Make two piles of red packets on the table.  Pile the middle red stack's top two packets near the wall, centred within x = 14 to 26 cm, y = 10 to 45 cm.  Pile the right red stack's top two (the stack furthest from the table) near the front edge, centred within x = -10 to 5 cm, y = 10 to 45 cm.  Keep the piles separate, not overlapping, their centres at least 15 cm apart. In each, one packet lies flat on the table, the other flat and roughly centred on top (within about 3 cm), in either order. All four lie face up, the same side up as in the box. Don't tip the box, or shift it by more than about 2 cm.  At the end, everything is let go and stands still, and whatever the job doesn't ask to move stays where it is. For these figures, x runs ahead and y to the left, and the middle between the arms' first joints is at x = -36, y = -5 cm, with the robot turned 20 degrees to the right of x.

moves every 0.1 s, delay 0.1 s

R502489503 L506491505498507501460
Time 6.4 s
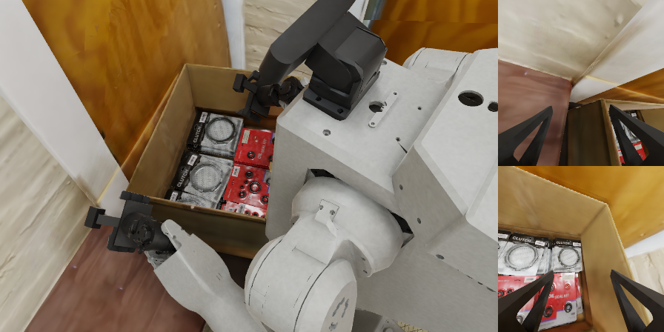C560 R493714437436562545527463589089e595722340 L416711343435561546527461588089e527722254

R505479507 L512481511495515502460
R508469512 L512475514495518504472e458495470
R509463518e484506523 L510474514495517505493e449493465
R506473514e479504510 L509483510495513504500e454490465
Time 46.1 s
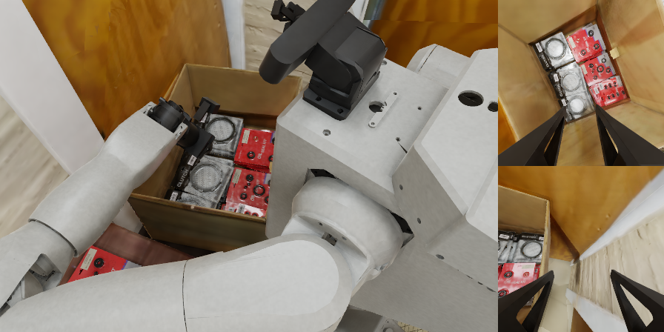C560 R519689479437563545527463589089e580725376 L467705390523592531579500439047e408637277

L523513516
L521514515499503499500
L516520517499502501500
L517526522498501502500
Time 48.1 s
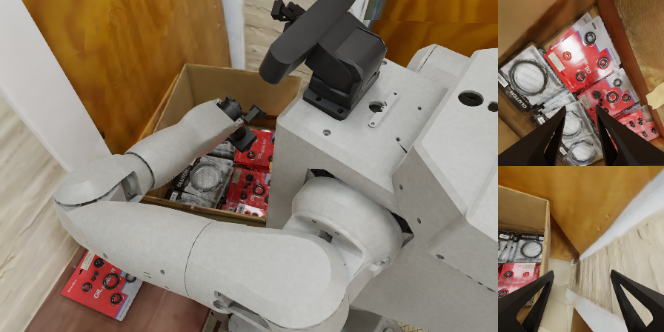C560 R519689479437563545527463589089e580725376 L493748419517597519569502428047e426659324

L514524506497502501500
L511511504
L508508505e509515502
L504508507500501500500e510517500
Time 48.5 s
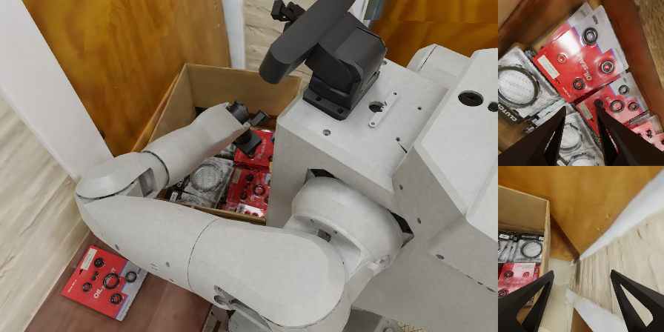C560 R519689479437563545527463589089e580725376 L497756421516598515568501426047e431665329

L502513504
L506515498497500500500
L507509500
L507505503499501500500
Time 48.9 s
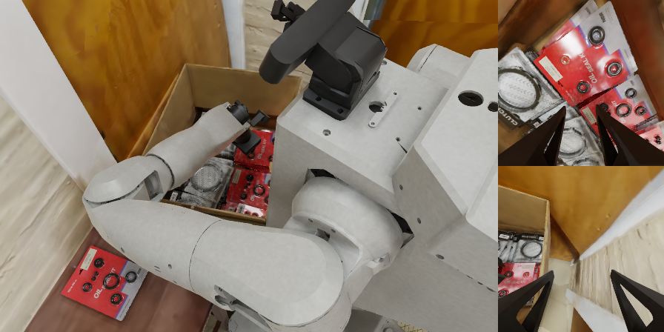C560 R519689479437563545527463589089e580725376 L497760423514598515568501427047e434669329

L505505504e508510502
L504506504499501501500e508511501
L505507500
L505505498
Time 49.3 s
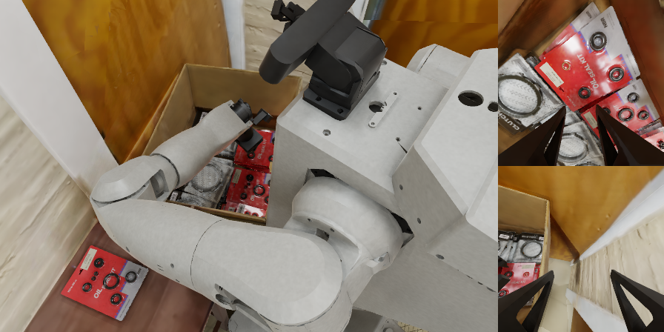C560 R519689479437563545527463589089e580725376 L498761425513598515567502426047e436671330

L502501499
hold
hold
L501509499498503501500
L501517498497505503500
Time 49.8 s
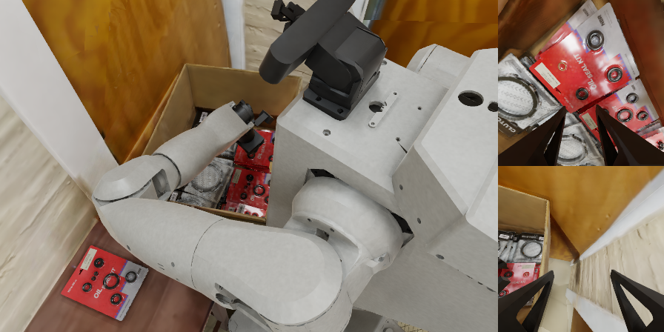C560 R519689479437563545527463589089e580725376 L499762424514598513566501425047e437672331

L502520500497505505500e513508510
L504517503497504505500e515514507
L504514503
L505512500
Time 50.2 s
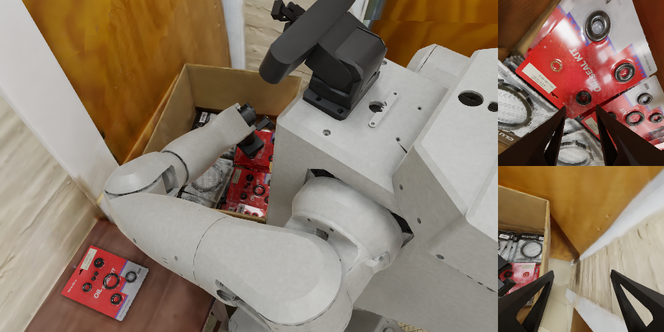C560 R519689479437563545527463589089e580725376 L498769425508599509562502421047e441674334

L503508499e507516493
L501506500e507518490
L502507498
L500507497
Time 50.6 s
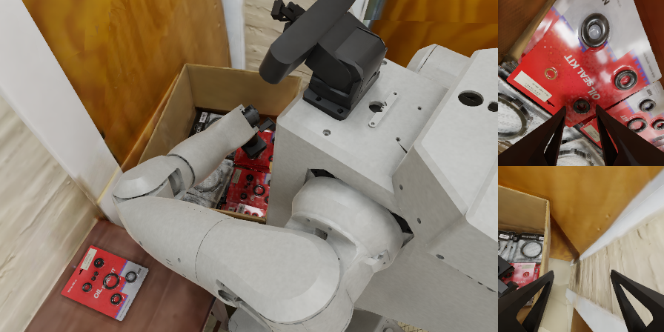C560 R519689479437563545527463589089e580725376 L501772425508599509561502421047e444678334

L498505499e504510493
L498504500e504510493
L500503499500499499460
L501503497500499499460
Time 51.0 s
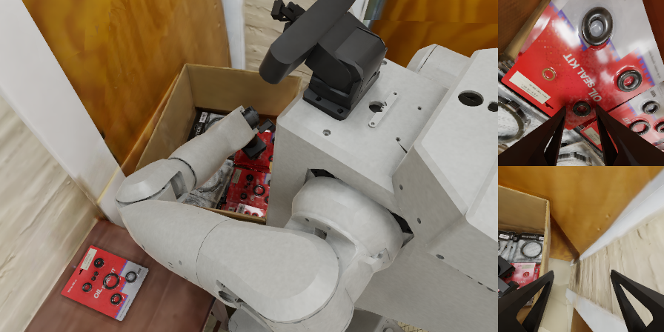C560 R519689479437563545527463589089e580725376 L500773425508599509561502421040e445680333

L499502498500500500468
L498502498500500500473
L498500499500500500473
L498500499500500500473
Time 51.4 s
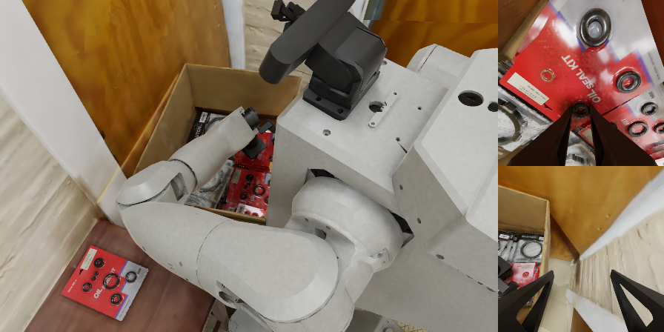C560 R519689479437563545527463589089e580725376 L501774425509599509562501421028e445681333

L498498499
L499495499
L501488499501500499490
L503482500502500498490
L500479502
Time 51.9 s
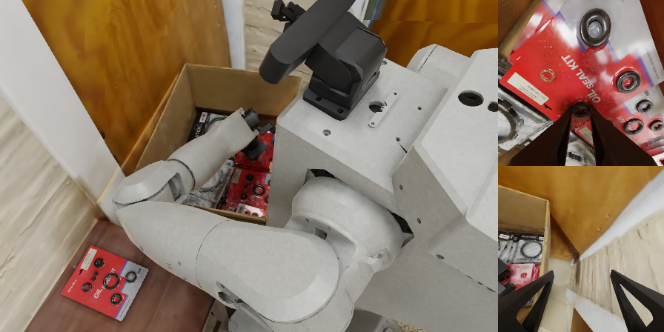C560 R519689479437563545527463589089e580725376 L501772423510599508561500421028e443679332

L497478503502500498490
L496484504e493492499
L497494501
hold
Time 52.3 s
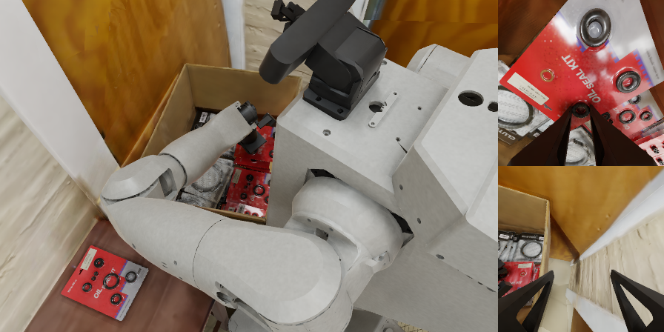C560 R519689479437563545527463589089e580725376 L500765425512599511562502421028e440674332

L503502498
L503501499
L502499501
hold
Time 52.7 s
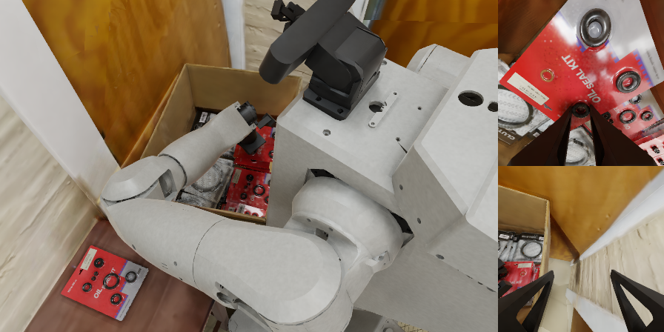C560 R519689479437563545527463589089e580725376 L500765424512599511562501421028e439674332

hold
L491493503499500501490
L481487506
L468475510499500503490
L459466513499500504490
L459456500500501503490
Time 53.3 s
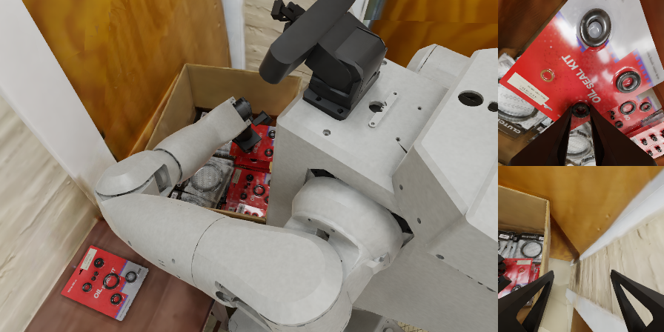C560 R519689479437563545527463589089e580725376 L495760425511599507561499421028e436669332

L464450487501502502490e468462480
L473449472501503499490
L477450470503502498490
L480450466502503498490
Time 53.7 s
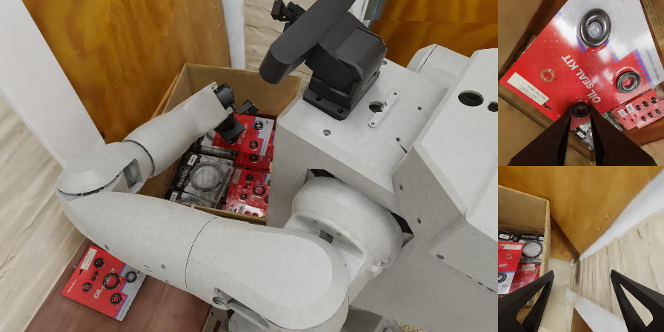C560 R519689479437563545527463589089e580725376 L483741419511599509558501418028e425654326

L481451465501503498490
L481449467501503499490e478475458
L480448468502503499490e481477456
L479452466501502500490
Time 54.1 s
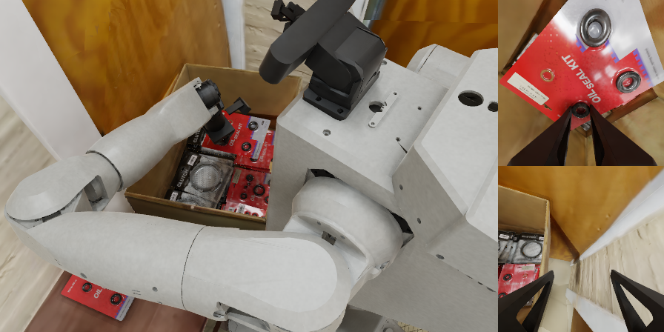C560 R519689479437563545527463589089e580725376 L478722406515598509553500415028e415642311

L479458459499502500490
L479461457500502502490
L479465453500502503490e490480447
L481475457499501503490e494491451
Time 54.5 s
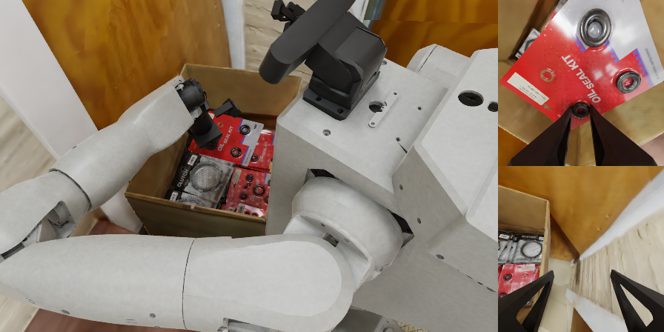C560 R519689479437563545527463589089e580725376 L471706390515599508549499413028e409632295

L484486461499500502490
L488493462498500502490
L491494475
L491493477500500503490e502506472
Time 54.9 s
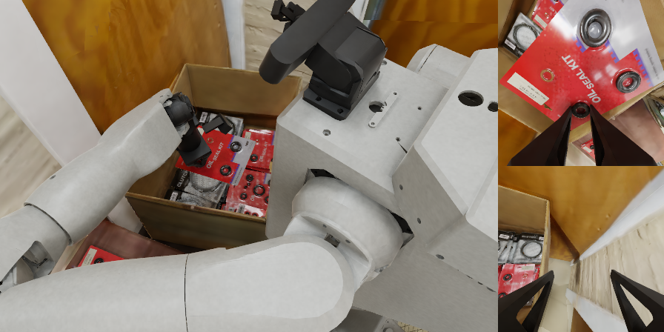C560 R519689479437563545527463589089e580725376 L466701374513599505549498413028e407629278

L489495472499500504490e503511467
L491500462498499503490
L494505468497498501490
L491500473498499503490
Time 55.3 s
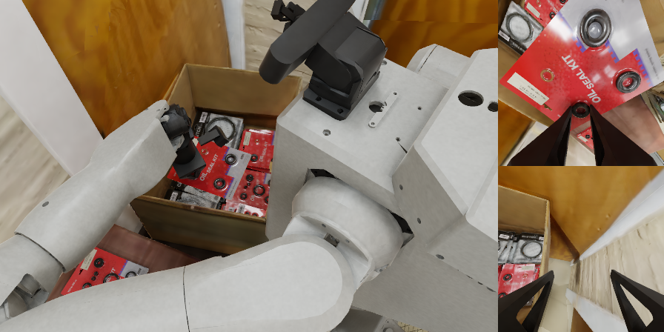C560 R519689479437563545527463589089e580725376 L463699363508600503548499412028e408630267

L489498471499499505490e506505469
L488497466498500506490e508507462
L492501472498498503490
L495504471
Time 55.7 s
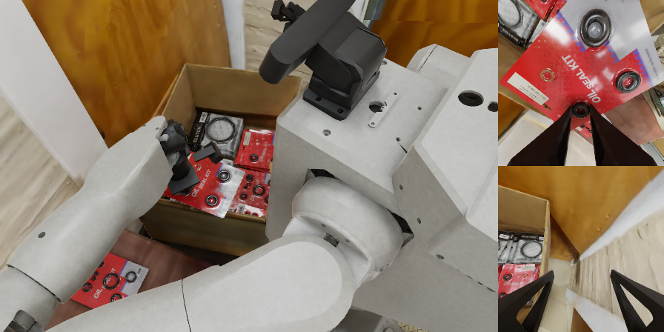C560 R519689479437563545527463589089e580725376 L458698352501600501548501412028e410630255

L493501470
L490499464e519512449
L489499473e517516459
L492502469e521515457
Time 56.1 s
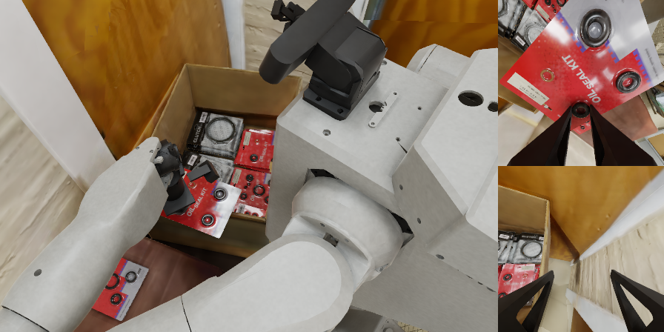C560 R519689479437563545527463589089e580725376 L455698341501600501548501412028e415631241

L494506461
L493504457
L491501471
L491500474e523502466
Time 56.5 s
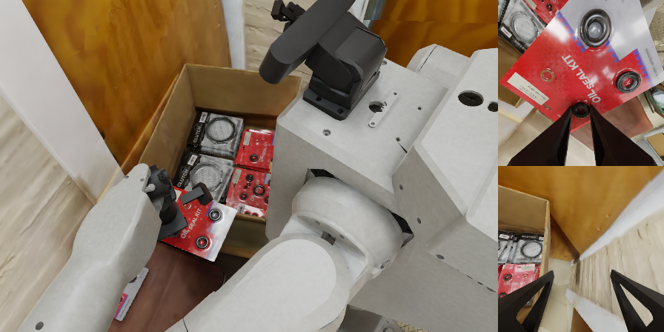C560 R519689479437563545527463589089e580725376 L453700328503600500548498413028e423634225

L492501470e527500462
L492505458e536495452
L494507460498498499490e532493459
L492509464e531490464
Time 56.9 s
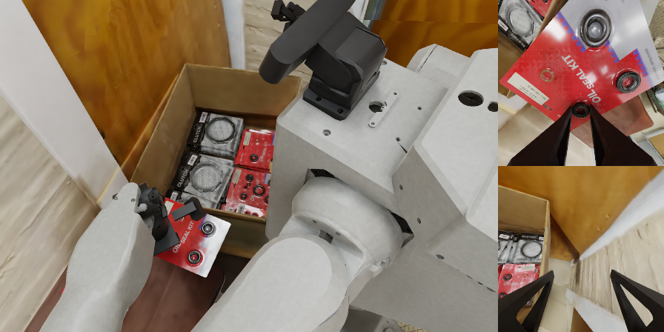C560 R519689479437563545527463589089e580725376 L450699318502600501548500412028e431633212

L492513467
L491515465
L494511473
L494517480
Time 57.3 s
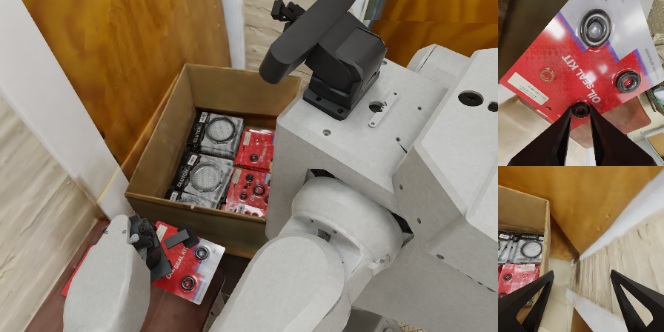C560 R519689479437563545527463589089e580725376 L447704306502600501548500412028e442629200

L495526484
L495532480
L497522482
L497523490
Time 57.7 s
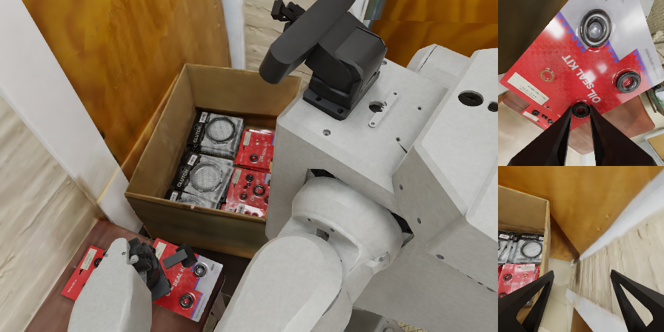C560 R519689479437563545527463589089e580725376 L445714299502600500548499412028e447627196

L497531496
L498535498
L502527497
L500521500
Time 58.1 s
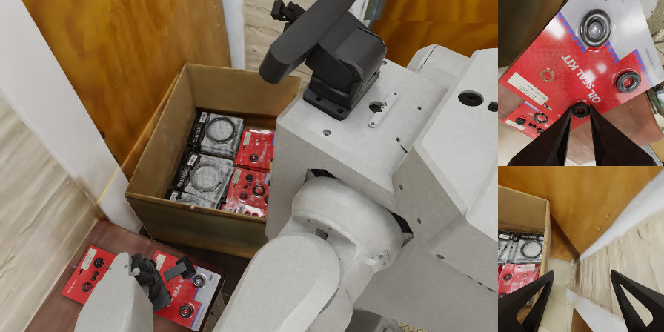C560 R519689479437563545527463589089e580725376 L444725296501600500549499413028e447629196

L500520502
L499519502
L501517501
L500513500
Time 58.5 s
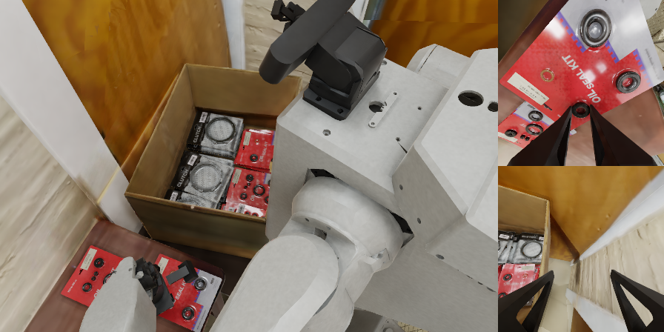C560 R519689479437563545527463589089e580725376 L444732296501600501549500413028e445631198

L499510502
L499509501
L500509501
L500508501
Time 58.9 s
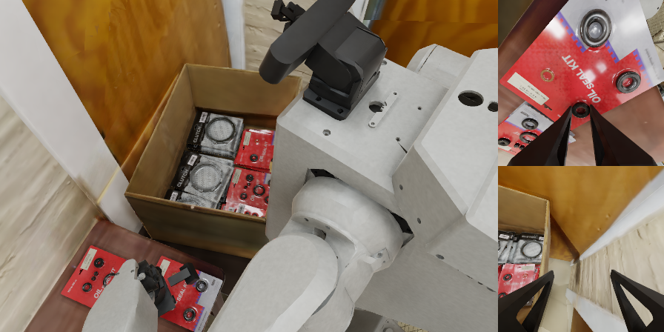C560 R519689479437563545527463589089e580725376 L444736296501600500549500413028e444632199

L500508501
L499506501
L499503501500500500520
L499500501500500500520
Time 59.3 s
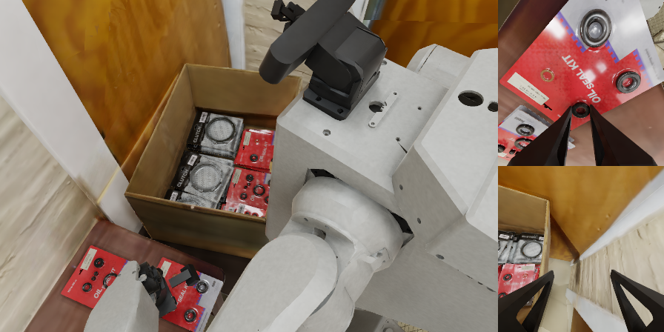C560 R519689479437563545527463589089e580725376 L444738296501600500549500413028e443633200

L500500501500500500519
L500500502
hold
hold
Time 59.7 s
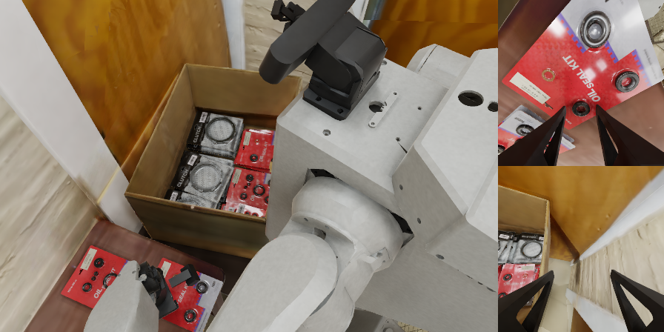C560 R519689479437563545527463589089e580725376 L444738297502600500549500413047e443633200

hold
hold
L500491500500498500500
L501483500500496500500
L503469500500493500500
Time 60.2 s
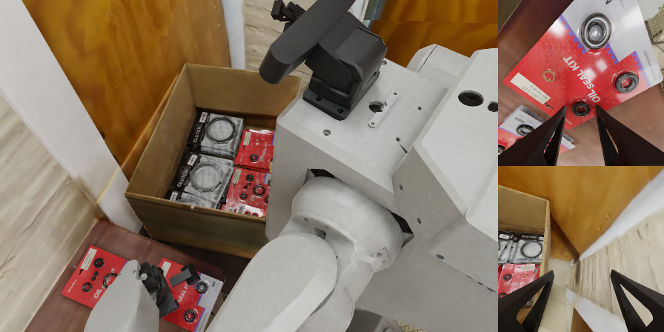C560 R519689479437563545527463589089e580725376 L445737297502600500550499413047e443633200

L500459499500490501500
L502450503501488501500
L504445507501487500500
L508446519502487499500
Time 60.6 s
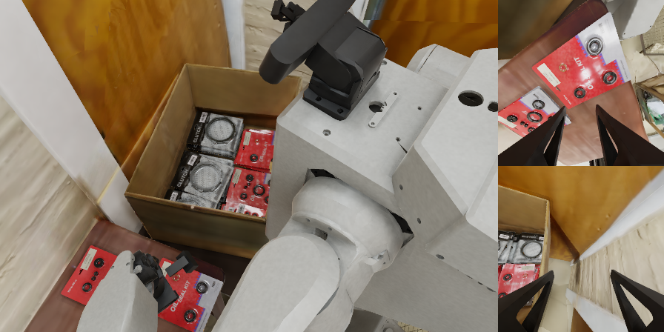C560 R519689479437563545527463589089e580725376 L447721298502600500562499422047e446629197

L509450529503488499500
L511466535503492499500
L512479537503496499500
L512485536503498498500
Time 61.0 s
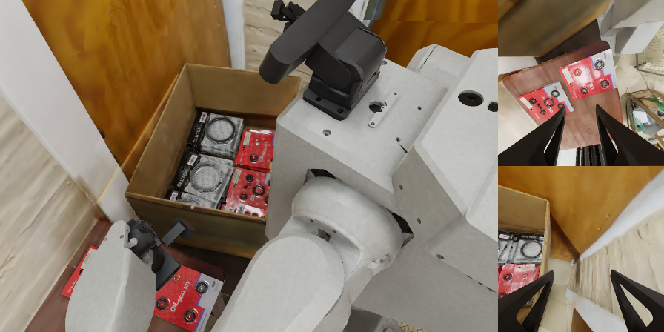C560 R519689479437563545527463589089e580725376 L450703308503600504574501433047e443628200

L508491523502499498500
L507495525505499496500e488513514
L508497531508498494500e489515515
L514500540510497491500e485519520
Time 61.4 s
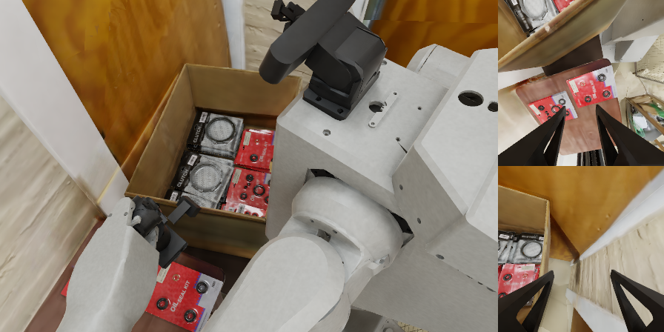C560 R519689479437563545527463589089e580725376 L452699318505600508575502434047e435632208

L517504534507499491500e485516520
L517505532505500493500
L511500533505499495500
L507494541507498496500
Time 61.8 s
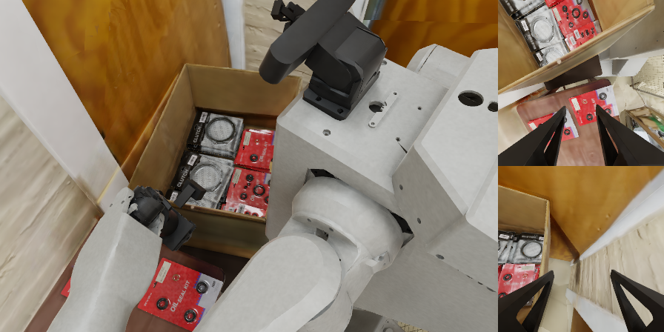C560 R519689479437563545527463589089e580725376 L459701329516597516576498435047e430636215

L504494534506499498500e478492528
L507495540506499498500e474489537
L509495544506499498500e472490543
L510495550506499498500e471493549
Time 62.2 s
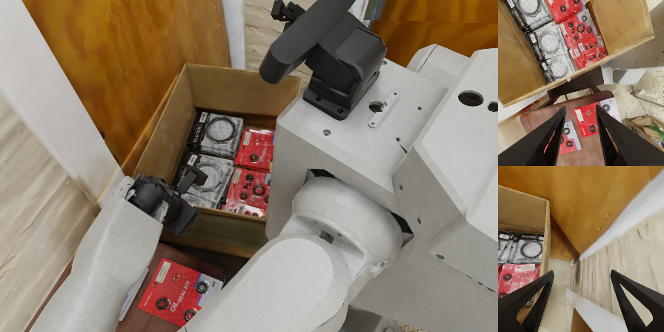C560 R519689479437563545527463589089e580725376 L461701339520595522578499437047e424635223

L508495539504500499500e478496539
L508496536503501499500e481498537
L508497535503500498500e485502536
L510500536503499498500
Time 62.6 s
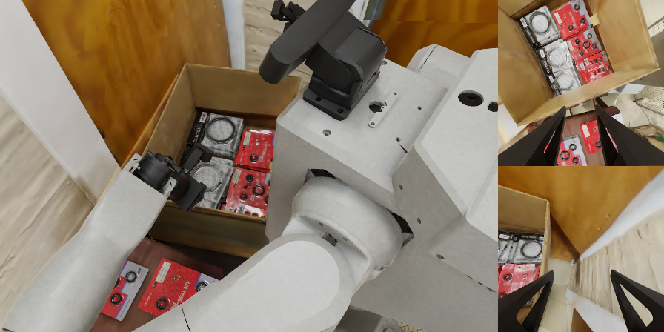C560 R519689479437563545527463589089e580725376 L464699354522594528578500438047e416632238

L509501525
L510501525502501499500
L510502530
L511504536502499499500
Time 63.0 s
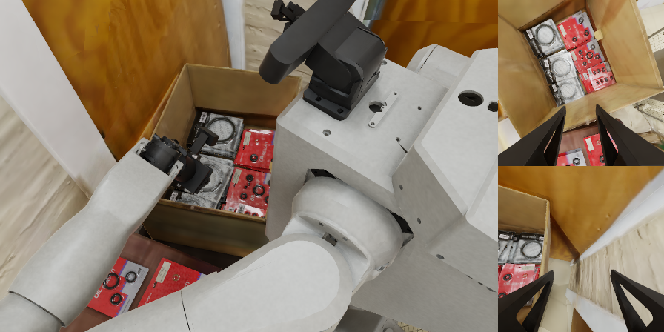C560 R519689479437563545527463589089e580725376 L467700365523592531579500439047e412633250

L512502525
L511505523
L510509528
L512511536
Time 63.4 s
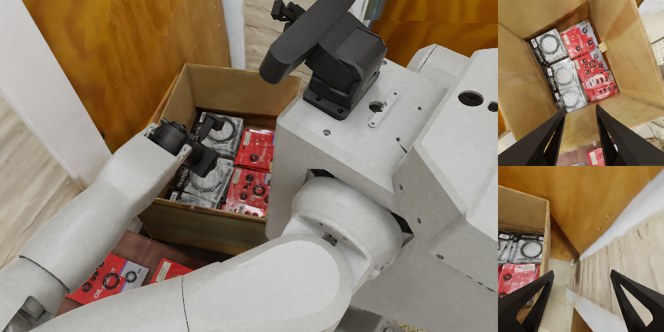C560 R519689479437563545527463589089e580725376 L471701376524592533580501440047e409635263

L514507524
L514511520
L511516523499501500500
L512520530498501501500
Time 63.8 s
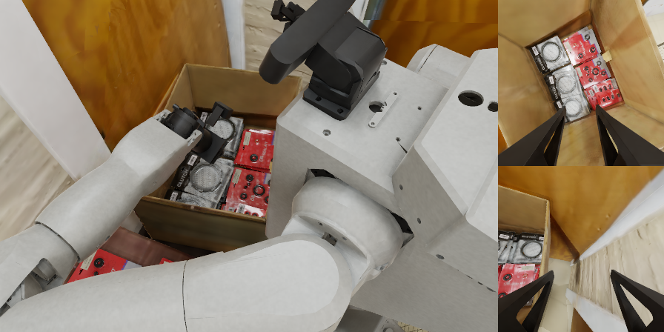C560 R519689479437563545527463589089e580725376 L475705387524592533579501439047e408637277

L514513521
L514514519499502501500
L512520520498502501500
L512526525498501502500
